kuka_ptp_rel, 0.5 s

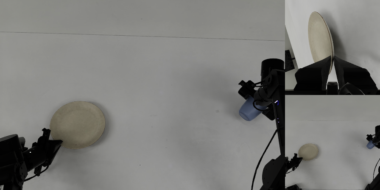R joints -10 112 105 -69 7 36, 418 -387 71, 24 -14 -96, 71 71 7, 68. L joints 21 56 32 -30 37 -53, 262 282 53, 66 -41 -63, -55 31 -78, 6. Camera -34 6 883, 51 1 -86, 3 -100 1

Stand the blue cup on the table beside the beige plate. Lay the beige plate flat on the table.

R: PTP_REL {A1 -0.02, A2 -0.09, A3 -0.16, A4 -0.02, A5 -0.04, A6 -0.04}
R: GRIP(26.8)
L: PTP_REL {A1 0.13, A2 0.16, A3 -0.15, A4 0.31, A5 0.24, A6 0.11}
L: GRIP(0.0)
